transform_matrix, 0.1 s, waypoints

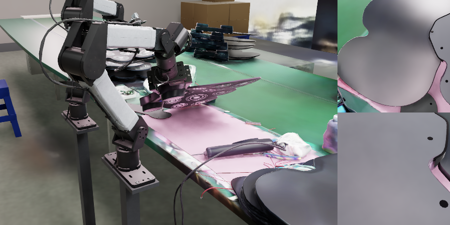R 228 -78 182, 43 50 -75, 86 -48 18, 88. L 299 250 250, 45 -80 -41, -87 -50 1, 98. Camera -371 -1055 526, 48 80 -35, 86 -52 0
right matrix: 0.266 0.861 0.434 0.228 0.720 -0.477 0.504 -0.078 0.640 0.179 -0.747 0.182; gripper: 0.088
left matrix: 0.212 -0.868 0.449 0.299 -0.347 -0.497 -0.796 0.250 0.914 0.013 -0.406 0.250; gripper: 0.098

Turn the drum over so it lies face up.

right matrix: 0.154 0.846 0.510 0.237 0.788 -0.417 0.454 -0.032 0.597 0.332 -0.730 0.249; gripper: 0.079
left matrix: 0.212 -0.868 0.448 0.299 -0.351 -0.496 -0.794 0.250 0.912 0.011 -0.410 0.251
